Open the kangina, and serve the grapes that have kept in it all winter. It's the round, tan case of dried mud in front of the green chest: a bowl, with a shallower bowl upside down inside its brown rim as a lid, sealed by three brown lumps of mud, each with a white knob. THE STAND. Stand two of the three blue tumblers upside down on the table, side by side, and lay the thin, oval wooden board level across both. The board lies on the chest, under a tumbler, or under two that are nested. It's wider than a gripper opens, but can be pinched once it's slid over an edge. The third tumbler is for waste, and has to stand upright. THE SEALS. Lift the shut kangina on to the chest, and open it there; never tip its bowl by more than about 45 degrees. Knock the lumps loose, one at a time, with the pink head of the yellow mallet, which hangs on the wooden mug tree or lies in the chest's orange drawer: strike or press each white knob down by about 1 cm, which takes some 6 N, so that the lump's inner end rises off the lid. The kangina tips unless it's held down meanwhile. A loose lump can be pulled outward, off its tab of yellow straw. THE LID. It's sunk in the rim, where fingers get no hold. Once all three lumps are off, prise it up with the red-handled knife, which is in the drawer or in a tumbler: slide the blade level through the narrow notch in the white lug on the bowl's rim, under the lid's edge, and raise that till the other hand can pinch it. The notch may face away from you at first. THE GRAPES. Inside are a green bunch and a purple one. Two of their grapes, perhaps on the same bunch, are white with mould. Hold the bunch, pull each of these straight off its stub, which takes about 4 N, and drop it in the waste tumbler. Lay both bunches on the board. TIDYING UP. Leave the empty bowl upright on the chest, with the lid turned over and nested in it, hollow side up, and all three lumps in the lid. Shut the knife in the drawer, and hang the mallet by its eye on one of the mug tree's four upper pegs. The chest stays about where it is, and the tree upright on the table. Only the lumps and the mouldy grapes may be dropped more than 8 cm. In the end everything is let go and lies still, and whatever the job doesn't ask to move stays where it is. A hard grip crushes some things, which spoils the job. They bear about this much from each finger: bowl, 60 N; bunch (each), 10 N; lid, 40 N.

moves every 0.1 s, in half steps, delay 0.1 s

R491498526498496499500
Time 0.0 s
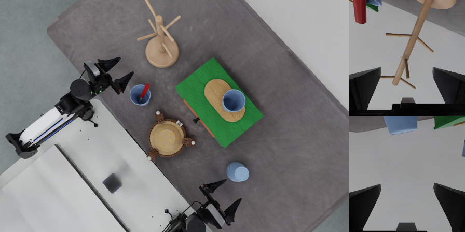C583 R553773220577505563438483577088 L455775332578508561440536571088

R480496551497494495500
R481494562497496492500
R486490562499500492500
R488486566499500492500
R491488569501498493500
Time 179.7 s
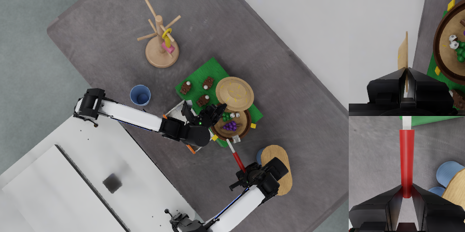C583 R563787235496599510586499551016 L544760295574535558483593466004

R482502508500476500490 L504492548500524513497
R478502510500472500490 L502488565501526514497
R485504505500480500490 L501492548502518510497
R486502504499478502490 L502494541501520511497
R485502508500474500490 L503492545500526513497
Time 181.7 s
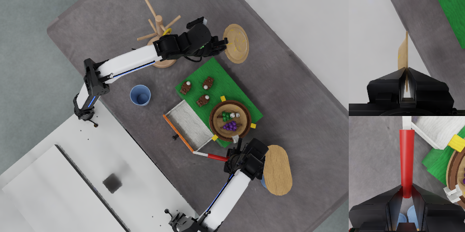C583 R548786245491599506518495598016 L544753342577560522436575516004

R477500517500454497490 L507494495598578524497
R477500517501454498490 L507494495598578524497
R477500517501454498490 L507496495598578524497
R477500517503454497490 L507496495600576522497
R477502520501454496490 L507494495598576521497
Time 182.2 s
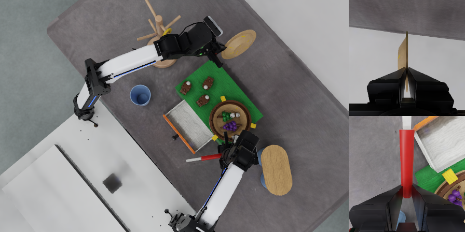C583 R542786249491599504482494598016 L543753342576561521459520589004

R477502520501454496490 L507492495598576521497
R477504520503454497490 L507488495598578521497
R477504520503456497490 L508488494598578521497
R476504522503456497490 L507488492598578521497
R475506523503454497490 L507488492598576521497
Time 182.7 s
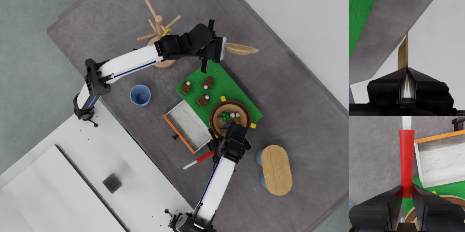C583 R535786254492600502446494584016 L543754343576561522525441577004

R476506522503454497490 L507490492598576521497
R476508524504454495490 L507488492595576521497
R476508527505454497490 L507486492559552511497
R475508529505454497490 L507488492526526501497
R475510529505456497490 L507490492505510497497
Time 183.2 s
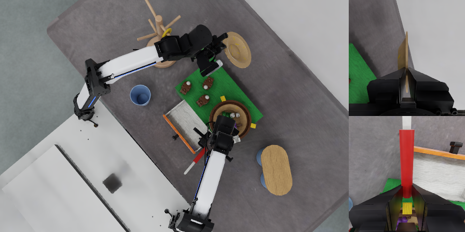C583 R529788258494600501420494560016 L543754343576561523559421516004

R475510529505456497490 L507490492498506496497
R474510530505454497490 L505490491497504495497
R474510530505454497490 L505492491497504495497
R473512532505454497490 L505494494498504496497
R474512533506454500490 L502494494
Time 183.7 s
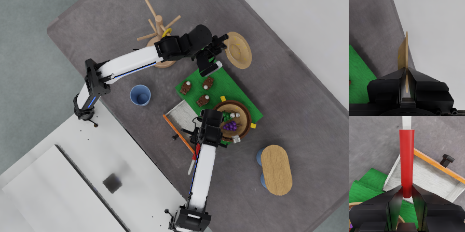C583 R523790263495600501405495532016 L544754342577560522558420515004

R473510535506454500490 L501494498
R473510535506454500490 L500496500
R471512536506454500490
R471512536506454500490
R471512536506454500490
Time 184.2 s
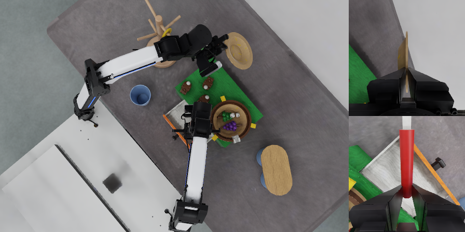C583 R517793270496600502400496496016 L544753342578560521558420515004

R471510536506454500490
R471510536504454501490
R470510538504454501490
R470512538504454501490
R470512535503454503490
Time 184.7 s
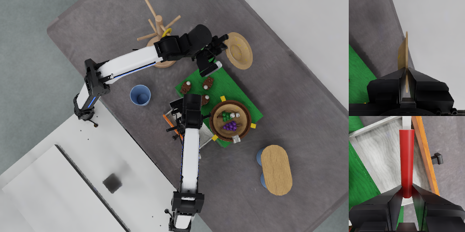C583 R511795278496600504408497462016 L544753342578560521558420515004

R471512533505456504490
R470510532505456504490
R470510532503458505490
R471510528502462504490
R476512519502470504490
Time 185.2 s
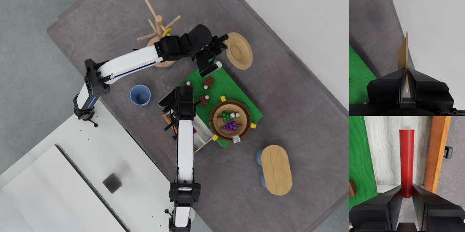C583 R506797287494600505427499431016 L544753342578560521558420515004

R480512514502478504490
R485528511500486506490
R488544508500490506490
R489554506500494506490
R491550508
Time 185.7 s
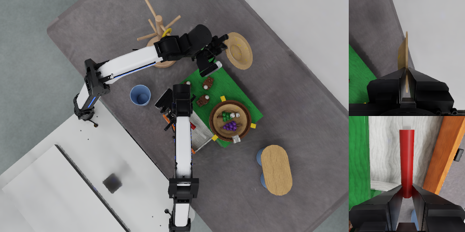C583 R504802288494600503435499424016 L544753342578560521558420515004

R491540508
R490532505
R492528503
R492524503
R492522503
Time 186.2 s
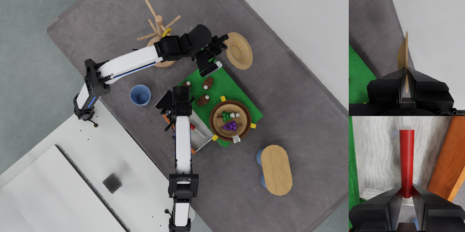C583 R504810288494600504435499424016 L544753342578560521558420515004

R492522503
R492524503
R492524503
R493516502
R493510502
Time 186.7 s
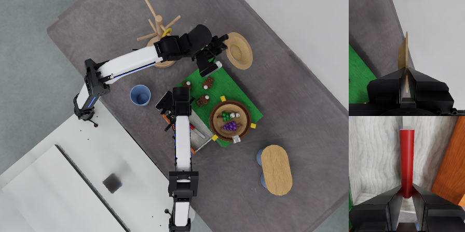C583 R504813288494600504435499424016 L544753342578560521558420515004

R493506502
R492506501
R492506501
R492506501
R493504502
R497504500
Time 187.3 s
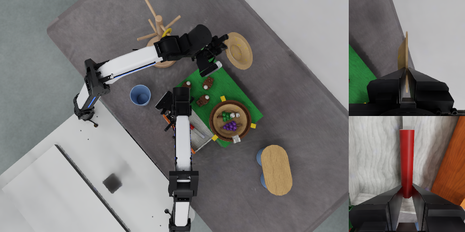C583 R503814288492600504436498424016 L544753342578560521558420515004

hold
hold
hold
hold
R500500500500500500514
R500500500500500500510
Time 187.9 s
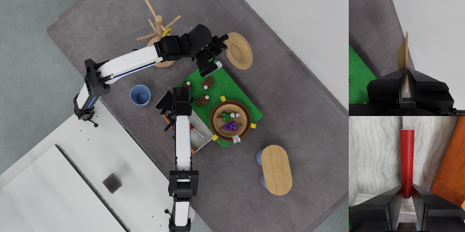C583 R503814288492600504436498424017 L544753342578560521558420515004

R500500500500500500507
hold
hold
hold
R500474500
R500448500
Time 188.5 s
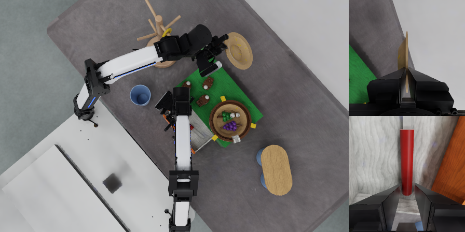C583 R503813289492600504436498424025 L544753342578560521558420515004

R500428500
R501422496
R499432489497498497500
R500442482498496496500
R501448469498488490500
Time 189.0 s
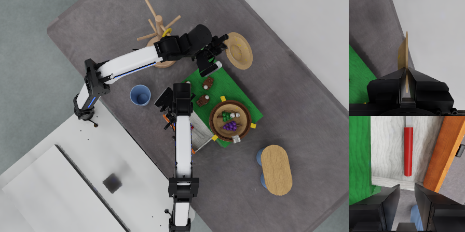C583 R503798288492600504436498423025 L544753342578560521558420515004

R504448459499482486500
R504442446499476480500
R506438434500470476500
R507448437498468475500
R507456446498466475500
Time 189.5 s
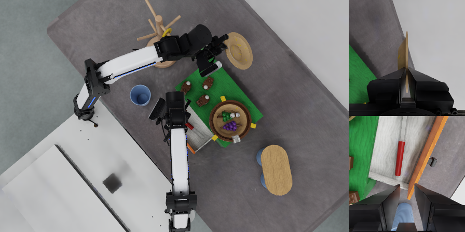C583 R503784276505600505453506412025 L544753342578560521558420515004

R509476455498468475500
R509486462499468473500
R508494470499466473500
R507498474502464473500
R508500475502464473500
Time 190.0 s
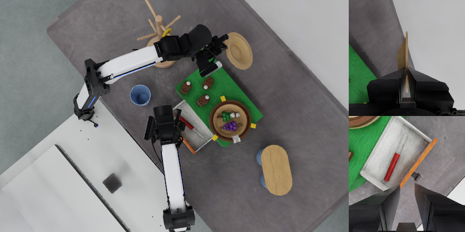C583 R504782268521598506477511403025 L544753342578560521558420515004

R508498478502464473500
R507498480502466473500
R507498477502466473500
R507498477502464473500
R508498478502464473500
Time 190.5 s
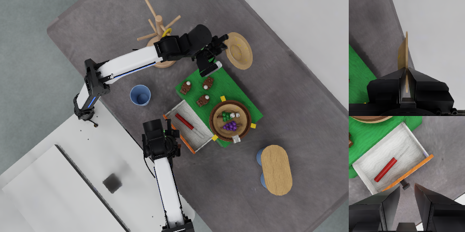C583 R505783261538591515511512401025 L544753342578560521558420515004

R506498481502466473500
R506500481502466473500
R505512488504466474500
R507522495504468474500
R505538507504468474500
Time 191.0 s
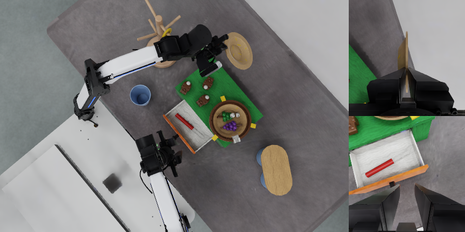C583 R506786256548584526537507408025 L544753342578560521558420515004

R503548515504468474500
R501550520504470477500
R502546523504474480500
R503540521506480484500
R506536518505484488500
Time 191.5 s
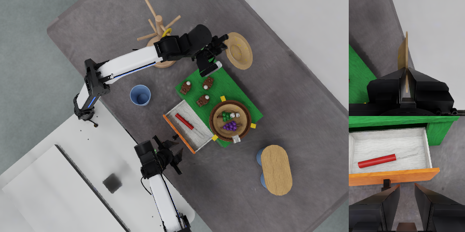C583 R506800259554575538560499420025 L544753342578560521558420515004

R511530520504492493500
R517526520504496495500
R527512526
R535500533
R546496542
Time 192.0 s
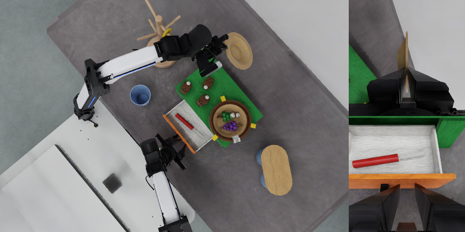C583 R510807263554574541562498422025 L544753342578560521558420515004

R556492548
R540490537
R541490538
R552490544
R555490547
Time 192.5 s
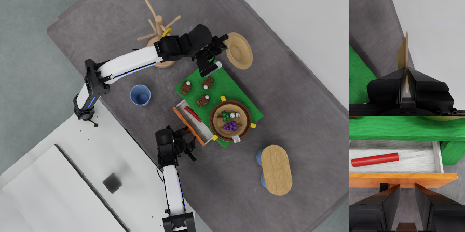C583 R520807271553574541563498422025 L544753342578560521558420515004

R545490539
R537490534
R534490532
R520490520
R509490511
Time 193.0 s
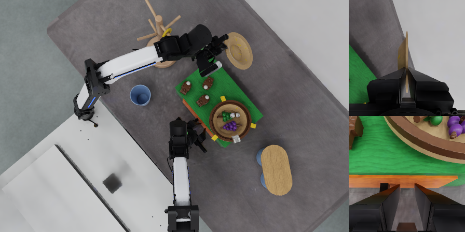C583 R529807279553574541563497423025 L544753342578560521558420515004

R493476496
R482460487
R479458482
R481464479
R492478485
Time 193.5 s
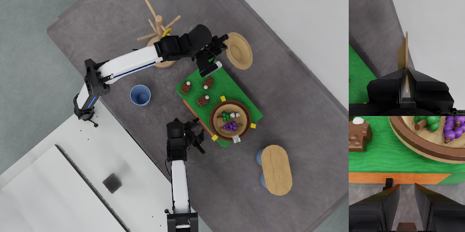C583 R526802277553574543564498423025 L544753342578560521558420515004

R501486493
R504492498
R506492500
R502494501
R502496501
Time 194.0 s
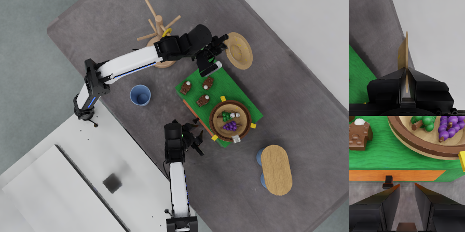C583 R525800276554573542563498422025 L544753342578560521558420515004

hold
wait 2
R504484477499506504495
R506468453496510507495
R510450424494516513500
R512444407490518518500
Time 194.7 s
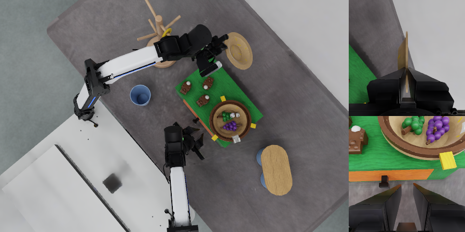C583 R526793268554575539558500419021 L544753342578560521558420515004

R516446405487520521500
R518452412486520522500
R525462432489520522500
R530468447489518522500
R537474466489518522500
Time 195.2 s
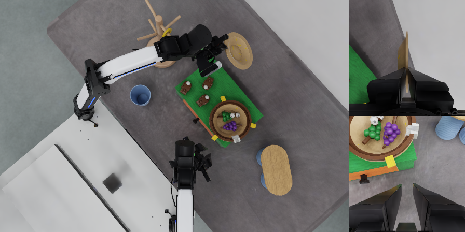C583 R532781252548584526545502411021 L544753342578560521558420515004

R542476478488518524500
R546486495489518522500
R549494505489516522500
R550502522490514521500
R551506533491512519500
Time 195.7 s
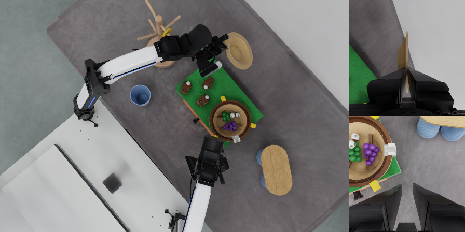C583 R546775250539591512528501404021 L544753342578560521558420515004

R539510531494508516500
R532508527495506515500
R526508525494506513500
R522510524495506512500
R517508517497504510500
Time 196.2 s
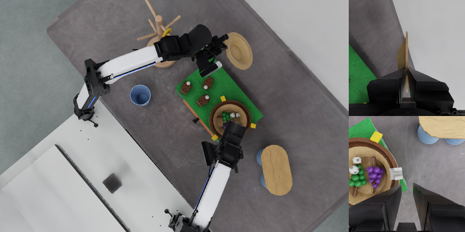C583 R557777259530595505519499402021 L544753342578560521558420515004

R511506512498504509500
R508506509496502507500
R506508508496502507500
R506508508496502507500
R505508507499502507500
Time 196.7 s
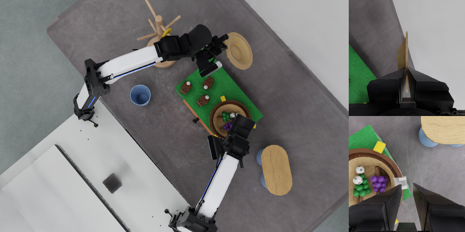C583 R560777261528596503516498401021 L544753342578560521558420515004

R505508507499502507500
R505506510499502507500
R500506506498502506500
R496506502
R494506498
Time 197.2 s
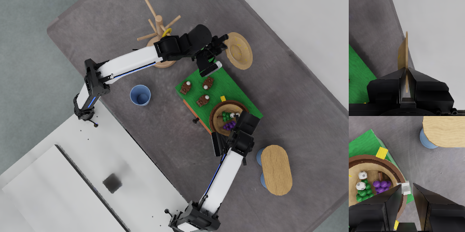C583 R563777263526596502514498401021 L544753342578560521558420515004

R496506499
R496506499
R496506499
R494506500
R497504500
hold
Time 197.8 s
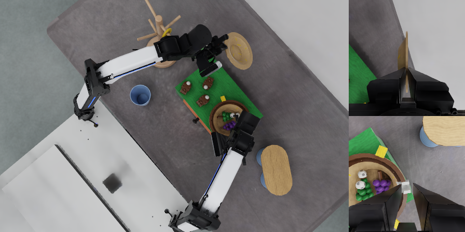C583 R562778263525597501514498401021 L544753342578560521558420515004

hold
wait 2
R501490517
R503480534
R503486539
R501498535
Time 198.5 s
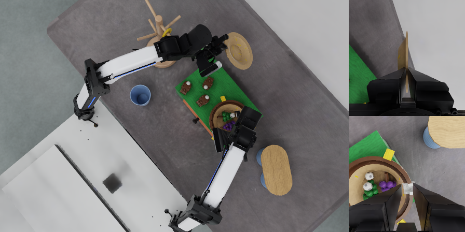C583 R563776267524597502514498401021 L544753342578560521558420515004

R503514534
R503524537
R503534534
R504536530
R504528522
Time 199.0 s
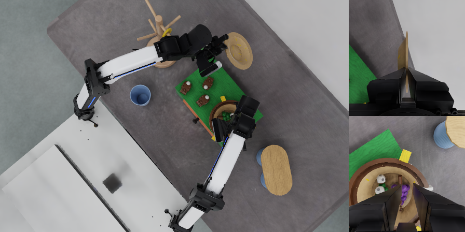C583 R563781275523597500514497401021 L544753342578560521558420515004

R504526514
R503524508
R503520505
R503510505
R503508505
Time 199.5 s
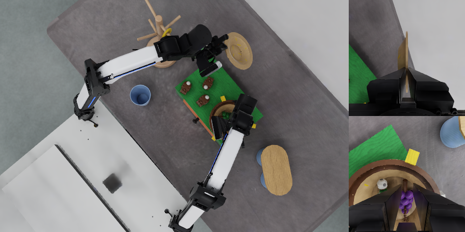C583 R563788277523597500514496401021 L544753342578560521558420515004

R503510503
R503512503
R503510503
R503508503
R503502503
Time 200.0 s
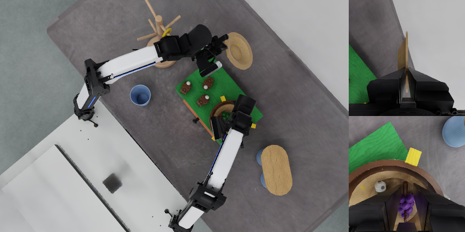C583 R563792277523597500514496401021 L544753342578560521558420515004

R505496504
R503496503
R503496503
R503496503
hold
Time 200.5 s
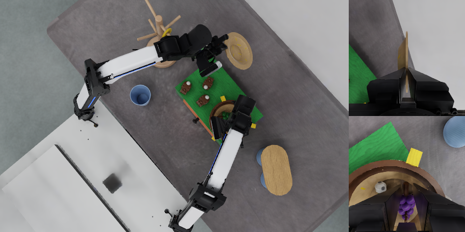C583 R563792277523597501514497401021 L544753342578560521558420515004

hold
R502498501500500500495
R499498502500500500495
R500500500500500500494
R500502500500500500494
R498502499499500502495
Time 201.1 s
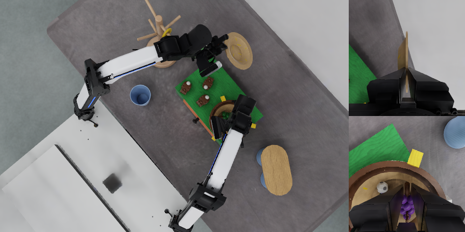C583 R563791278524597501514498401014 L544753342578560521558420515004

R498502499499500502495
hold
hold
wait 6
R501476498
R501448498
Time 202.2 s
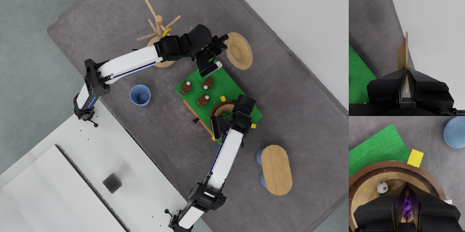C583 R563791278524597501514498401008 L544753342578560521558420515004

R501440496
R501448490
R511468481497496500500
R522478474
R542482467500492500500
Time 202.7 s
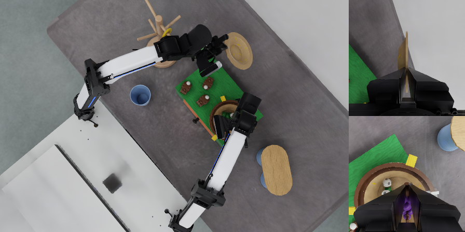C583 R566779276524597501514497401008 L544753342578560521558420515004

R552480461500490500500
R550482464502490501500
R550488464502490501500
R551490462503488500500
R557492459503488500500
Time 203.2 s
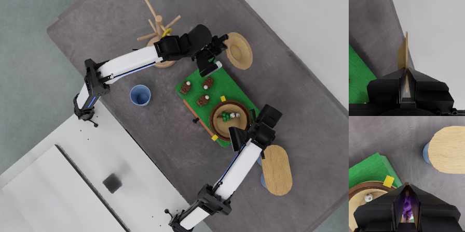C583 R578777267523597501518497402008 L544753342578560521558420515004

R542496473501490498500
R539502473500490500500
R545508470502488501500
R558512460503488500500
R543508471501492498500
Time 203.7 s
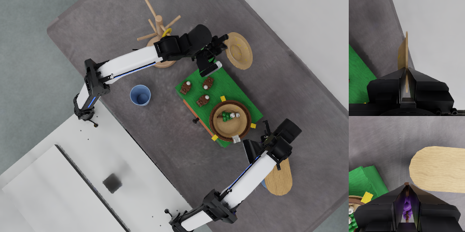C583 R590778258522597503524497403008 L544753342578560521558420515004

R533506481501490498500
R529508485503490500500
R533512481503492500500
R528512482
R518510492
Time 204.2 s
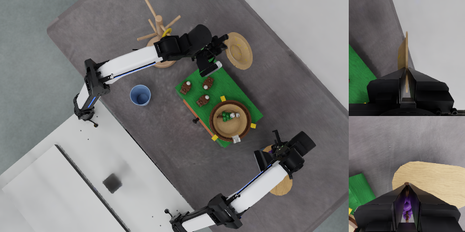C583 R599780251523597504528498404008 L544753342578560521558420515004

R512508495
R512506495500494500500
R514506493
R514504493
R512502495
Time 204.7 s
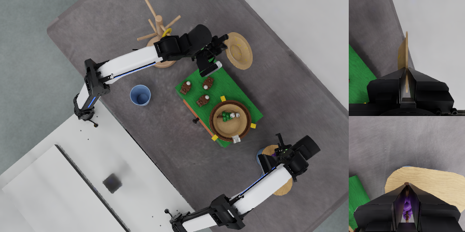C583 R602783249522597504531497405008 L544753342578560521558420515004

R512502495
R510502498
R504502501
hold
hold
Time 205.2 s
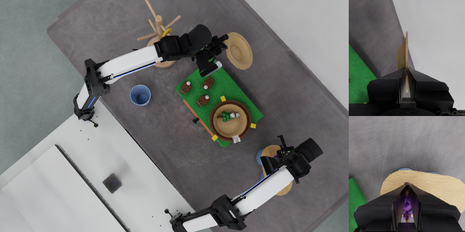C583 R604783248522597504531497405008 L544753342578560521558420515004

hold
hold
hold
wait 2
R500506500501498498500
R500512500
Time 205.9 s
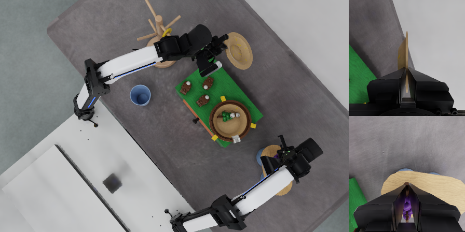C583 R604784248522597505531498405008 L544753342578560521558420515004

R503512503503498497500
R503508503
R503508503
R502510501
R502512501
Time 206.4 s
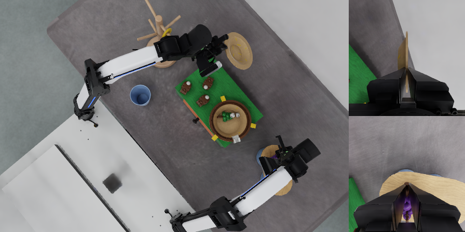C583 R604787248523597506533498406008 L544753342578560521558420515004

R502506501
hold
hold
hold
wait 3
R500500500501500498519
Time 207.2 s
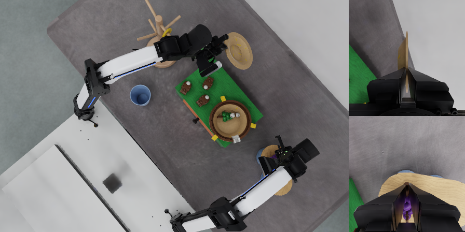C583 R604788248523597506533498406008 L544753342578560521558420515004

R500500500501500498519
R500500500500500500511
R500500500
hold
hold
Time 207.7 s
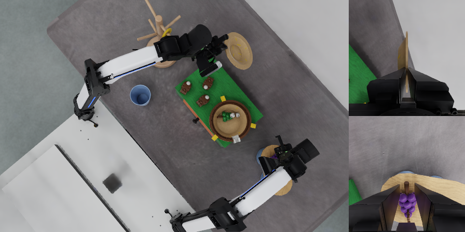C583 R604788248524597507533499406025 L544753342578560521558420515004

hold
R500478500
R500456500
R490454502
R482468503
R467482511499506502500
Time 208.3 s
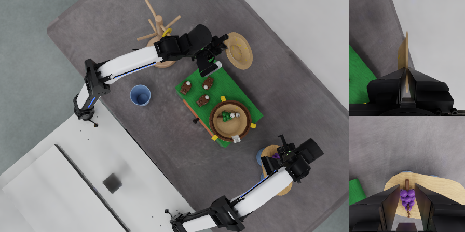C583 R604780249524597507533499406025 L544753342578560521558420515004

R455488522499508502500
R441488531500512500500
R437488530498514499500
R437488530498516499500
R437488530500516500500
